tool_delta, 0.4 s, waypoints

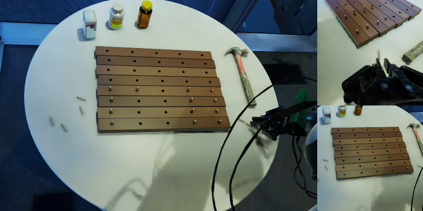R 520 817 449, -63 70 33, 47 0 88, 17. Camera 850, 19 85 49, 98 -21 0

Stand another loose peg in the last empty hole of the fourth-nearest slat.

R511500523503499498499
